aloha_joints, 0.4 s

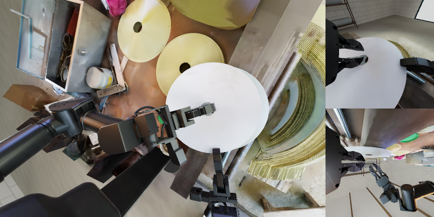R joints 12 -60 55 -89 55 3 -58, 275 -214 156, 76 65 -1, 1 0 100, 3. L joints -23 18 -64 -106 -70 25 -60, 400 -104 181, 47 -40 -79, -59 52 -62, 22. Camera 468 -117 707, -30 28 -91, 48 -79 -40
[-0.394, 0.316, -1.125, -1.856, -1.225, 0.443, -1.046, 0.21, 0.203, -1.048, 0.952, -1.558, 0.963, 0.055, -1.012, 0.03]

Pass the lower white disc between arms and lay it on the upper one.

[-0.316, 0.507, -1.032, -2.012, -1.197, 0.581, -1.047, 0.22, 0.137, -0.974, 0.970, -1.281, 0.989, -0.073, -1.167, 0.00]
